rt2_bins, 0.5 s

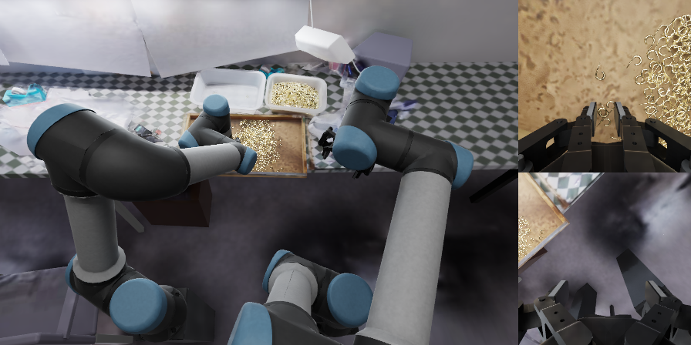R 321 -255 307, -3 1 -100, -66 -75 2, 85. L 531 81 22, 0 0 -100, 32 -95 0, 21. Camera -89 -20 1018, 48 -2 -88, -3 -100 1

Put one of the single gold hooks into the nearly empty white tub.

0 128 128 128 128 128 128 0 128 128 131 128 128 128 255
